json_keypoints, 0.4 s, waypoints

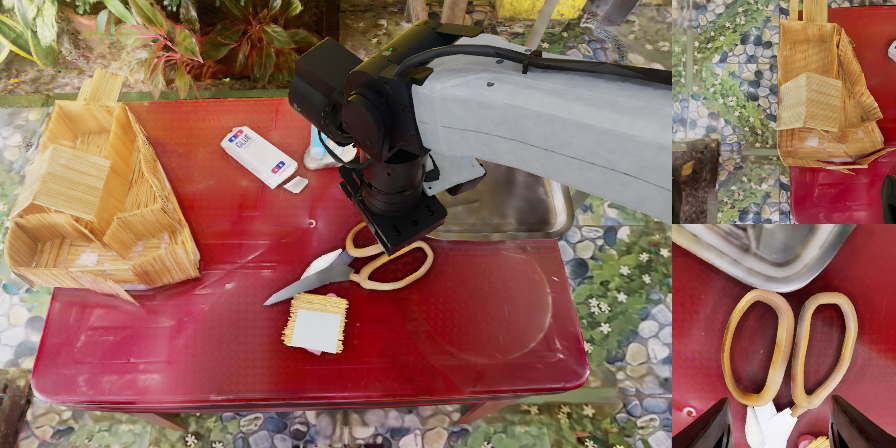R 286 -65 83, 8 -8 -99, -87 -50 -3, 49. L 277 360 318, 47 1 -88, 1 -100 -1, 98. Camera 45 1 568, 45 -1 -89, -2 -100 0
{"right": {"points": [276.8, -55.5, 202.2, 316.3, -47.6, 83.9, 256.2, -81.8, 81.8]}, "left": {"points": [220.4, 358.5, 424.1, 277.2, 301.1, 317.5, 275.9, 419.3, 318.6]}}

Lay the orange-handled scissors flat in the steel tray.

{"right": {"points": [275.7, -48.0, 136.8, 311.9, -45.2, 17.5, 250.0, -74.0, 17.6]}}
